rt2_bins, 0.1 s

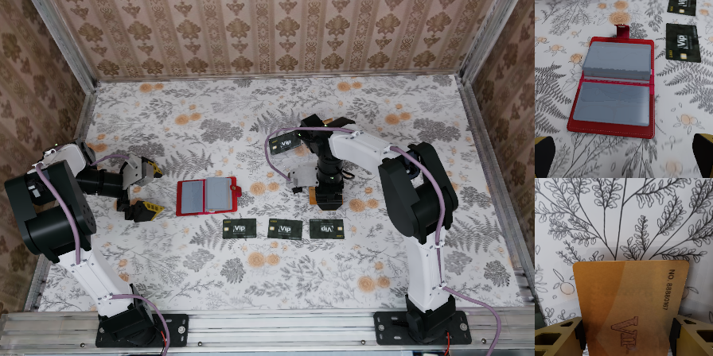R 326 -126 21, -4 -4 -100, 100 -2 -4, 53. L 308 294 84, 14 -80 -58, -98 -17 0, 93. Camera -162 -1 947, 50 3 -86, 0 -100 -3

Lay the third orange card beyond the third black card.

0 128 128 128 128 129 128 122 128 128 128 128 128 128 0
